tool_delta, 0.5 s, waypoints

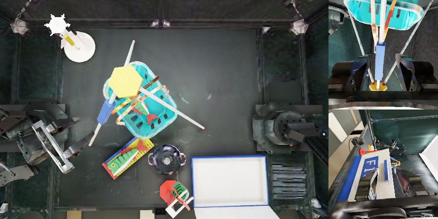R 300 683 -398, -92 3 39, -4 -100 -2, 43. L -210 603 2, 77 32 56, -61 10 79, 44. Camera 888, 1 100 9, 100 -1 0

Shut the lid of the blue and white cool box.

R490487500494498499501 L500500500500500500501
